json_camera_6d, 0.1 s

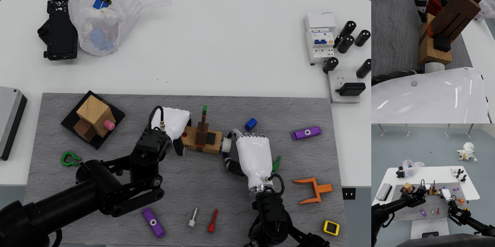R 107 59 969, -69 -23 69, 18 -97 -14, 37, tips -56 110 186, -62 171 204, -63 120 151, -83 124 141, -103 129 132. L 5 32 960, 49 38 79, 15 -92 36, 50, tips 36 105 188, 38 188 198, 43 127 147, 64 131 139, 85 135 132. Camera 977, 0 -36 -93
{"right": {"position": [0.107, 0.059, 0.969], "rotation": [-0.702, -0.026, -0.712, 0.182, -0.973, -0.144], "gripper": 0.037, "thumb": [-0.056, 0.110, 0.186], "index": [-0.062, 0.171, 0.204], "middle": [-0.063, 0.120, 0.151], "ring": [-0.083, 0.124, 0.141], "little": [-0.103, 0.129, 0.132]}, "left": {"position": [0.005, 0.032, 0.960], "rotation": [-0.861, 0.054, 0.506, 0.151, -0.922, 0.356], "gripper": 0.050, "thumb": [0.036, 0.105, 0.188], "index": [0.038, 0.188, 0.198], "middle": [0.043, 0.127, 0.147], "ring": [0.064, 0.131, 0.139], "little": [0.085, 0.135, 0.132]}}

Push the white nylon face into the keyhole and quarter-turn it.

{"right": {"position": [0.115, 0.059, 0.969], "rotation": [-0.704, -0.030, -0.709, 0.183, -0.973, -0.141], "gripper": 0.000, "thumb": [-0.056, 0.110, 0.186], "index": [-0.062, 0.171, 0.204], "middle": [-0.063, 0.120, 0.151], "ring": [-0.083, 0.124, 0.141], "little": [-0.103, 0.129, 0.132]}, "left": {"position": [0.005, 0.032, 0.960], "rotation": [-0.862, 0.056, 0.504, 0.149, -0.922, 0.357], "gripper": 0.001, "thumb": [0.036, 0.105, 0.188], "index": [0.038, 0.188, 0.198], "middle": [0.043, 0.127, 0.147], "ring": [0.064, 0.131, 0.139], "little": [0.085, 0.135, 0.132]}}
